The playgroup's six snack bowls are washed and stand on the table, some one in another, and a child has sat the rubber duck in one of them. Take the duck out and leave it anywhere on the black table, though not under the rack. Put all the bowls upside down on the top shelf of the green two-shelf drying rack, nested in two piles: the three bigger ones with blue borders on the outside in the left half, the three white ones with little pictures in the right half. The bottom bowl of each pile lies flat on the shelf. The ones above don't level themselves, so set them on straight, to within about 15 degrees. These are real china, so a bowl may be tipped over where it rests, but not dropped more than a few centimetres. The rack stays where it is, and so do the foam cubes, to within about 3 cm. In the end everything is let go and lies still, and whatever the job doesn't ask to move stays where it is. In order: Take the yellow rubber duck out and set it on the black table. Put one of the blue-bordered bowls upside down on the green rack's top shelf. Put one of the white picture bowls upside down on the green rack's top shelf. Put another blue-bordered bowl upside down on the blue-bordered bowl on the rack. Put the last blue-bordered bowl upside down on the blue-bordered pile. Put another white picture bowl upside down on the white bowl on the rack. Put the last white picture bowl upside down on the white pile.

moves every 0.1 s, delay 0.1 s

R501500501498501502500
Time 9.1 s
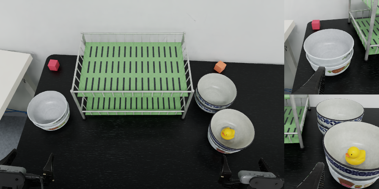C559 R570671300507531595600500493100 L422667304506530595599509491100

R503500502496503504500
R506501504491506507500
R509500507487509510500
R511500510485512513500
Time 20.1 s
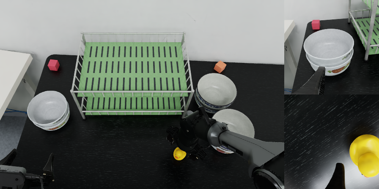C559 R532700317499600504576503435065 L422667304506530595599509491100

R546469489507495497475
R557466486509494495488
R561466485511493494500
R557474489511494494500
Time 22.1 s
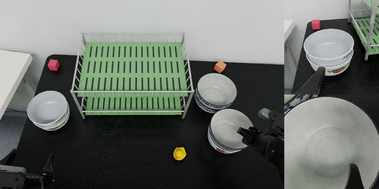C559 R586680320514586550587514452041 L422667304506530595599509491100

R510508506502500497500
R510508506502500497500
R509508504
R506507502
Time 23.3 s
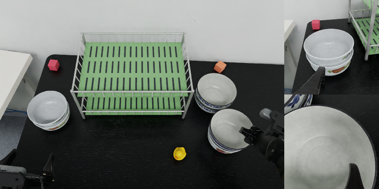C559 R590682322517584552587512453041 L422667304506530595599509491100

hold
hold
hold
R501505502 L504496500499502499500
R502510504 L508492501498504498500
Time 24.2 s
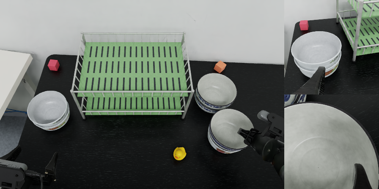C559 R591689324518584552587511451031 L427662304517534593598505481100

R500511502 L526479504494511496500
R499506501 L526480504494511496500
R499504501 L530478505493512495500
R499502501 L526480504494511496500
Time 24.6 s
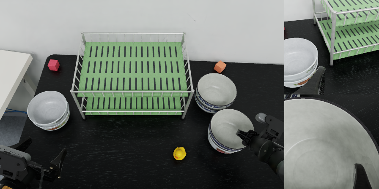C559 R592693324519583552586512450030 L436654305531539587594498467100

R498501501 L527478504495511496500
L530477505494512496500
L527481504494511496500
R499500500500500500470 L529479504494511496500
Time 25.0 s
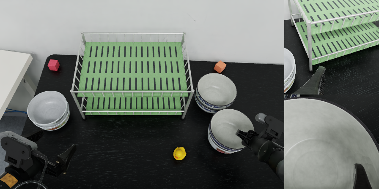C559 R592693324519583552586512450030 L446646307544543579589491455100

R499501500500500500470 L532477505493513495500
R499501500500500500485 L528480504495511496500
R500495501500499500495 L530478504495512495500
R500489502500499500495 L532476505495512495500
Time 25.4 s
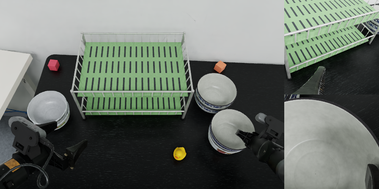C559 R592693324519583552585512449006 L455640309555546570583484446100

R500488502500499500495 L530479504495512496500
R495474502502499501495 L534476504495513495500
R492460504505498501495 L539474505494515494500
R481456505510498504495 L541473505493516494500
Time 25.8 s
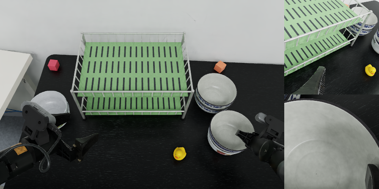C559 R590690323517585550586512451006 L465632311566547559574476436100

R472457506515499506495 L540474505494516494500
R471464507516500506495 L533480503495513495500
R467469505517501509495 L532480503495513494500
R464471503518501511495 L534479504495514494500
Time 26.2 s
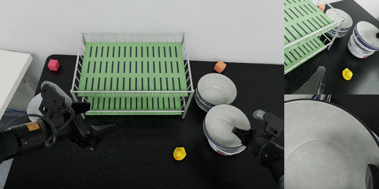C559 R580681323510579560587522456006 L476625313576546546562468429100

R468471505518501510495 L531480503495513495500
R468468507520501512495 L532480503495514494500
R466465508522501513495 L534479503495514494500
R473468508520500511495 L528481501497512494500
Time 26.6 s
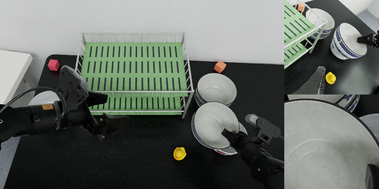C559 R568677322500570571585538462006 L486620316584544532551460424100

R472466508520500513495 L524485500497511495500
R469463509522499515495 L520487500498510496500
R476466509519500513495 L516490499498508497500
R475464509520500514495 L510493497499505497500
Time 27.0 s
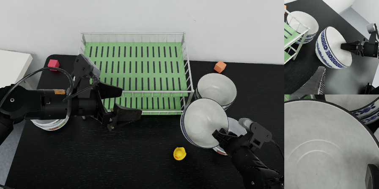C559 R559673323491560579581550471006 L492617317587542524543456421100

R471461510521499516495 L506495496500503498500
R478464509518499514495 L504497497
R478461509519499515495 L504497497
R473458509521498517495 L504497498
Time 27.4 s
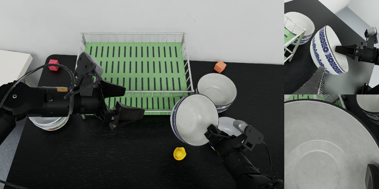C559 R550668324482547586575564481006 L493616317588541522541455421100

R478463508518498514495 L503497498
R477460509519498515495 L503498498
R473460509519497517495 L502498498
R478464508516497514495
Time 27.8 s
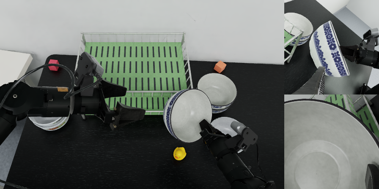C559 R541660325471530591564576496006 L493615316589540521540455420100

R477460507517497515495
R475459506518497516495
R476461505517497515495
R481462505516499515495
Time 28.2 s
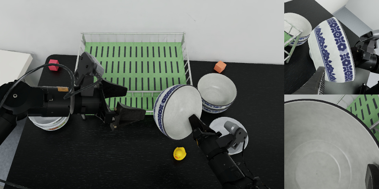C559 R532654326464514592555583509006 L494615316589540521539455420100

R485464504514499514495
R487466503513499513495
R489468503511499512495
R491469503511500511495
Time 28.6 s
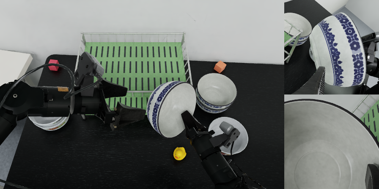C559 R527650327461504592548586517006 L494615316589540521539455420100

R493471503510500510495
R493470503510500509495
R494470503509500509495
R493470503509500510495
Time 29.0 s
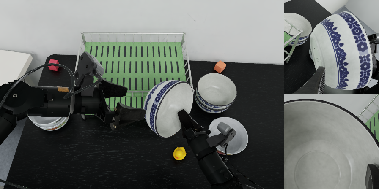C559 R524648327459499591544587521006 L494615316589540521539455420100

R494471503509500510495
R496472502509501509495
R499474503508501508495
R500476503507501507495
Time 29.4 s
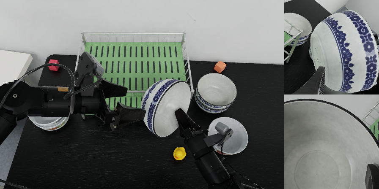C559 R523647327458495591541588524006 L494615316589540521539455420100

R501477503506501506495
R501477503506501506495
R501477503506501506495
R501480502506501505495
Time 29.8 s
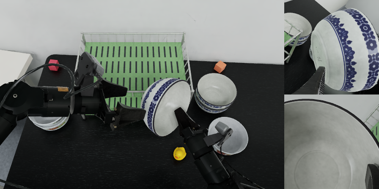C559 R522645327459493591539588525006 L494615316589540521539455420100

R501486500504501503495
R501491500503500502495
R501496500
hold
